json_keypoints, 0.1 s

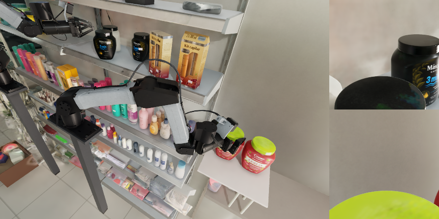R 350 -781 134, 86 -51 1, -51 -86 -1, 97. L 349 9 414, 83 -56 5, -56 -83 0, 98. Camera -242 -742 600, 71 36 -60, 50 -86 8
{"right": {"points": [246.9, -720.5, 132.5, 380.1, -730.5, 134.3, 320.8, -831.8, 132.8]}, "left": {"points": [249.4, 75.7, 409.0, 316.0, -40.0, 414.7, 381.7, 57.6, 414.3]}}

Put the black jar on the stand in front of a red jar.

{"right": {"points": [234.7, -718.9, 189.0, 368.1, -728.8, 190.8, 308.2, -830.6, 191.0]}, "left": {"points": [223.9, 96.2, 400.0, 291.1, -19.4, 400.7, 356.5, 78.9, 400.5]}}
